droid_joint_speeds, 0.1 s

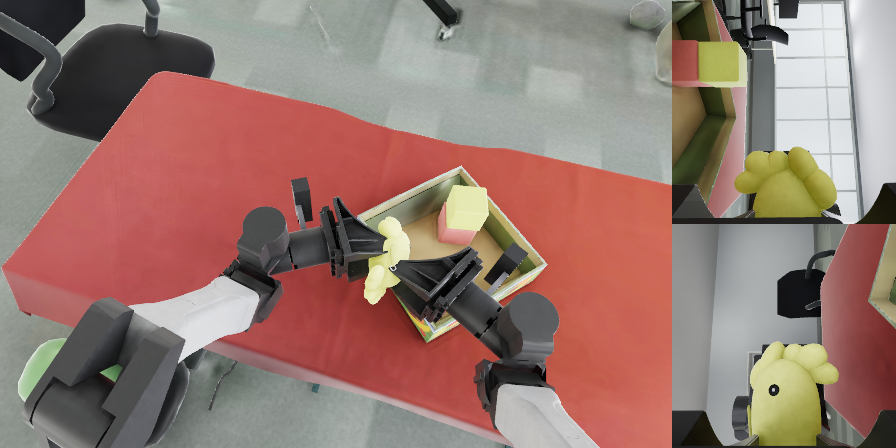R joints 11 112 57 56 -49 90, 419 -6 195, 49 87 1, 0 1 -100, 40. L joints -11 117 64 54 49 -91, 447 1 193, 49 -87 1, 0 1 100, 43. Camera 151 2 770, 49 14 -86, 28 -96 0

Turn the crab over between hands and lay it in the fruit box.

[0.00, 0.00, 0.00, 0.00, 0.00, 0.00, 1.00, 0.00, 0.00, 0.00, 0.00, 0.00, 0.00, 0.00]
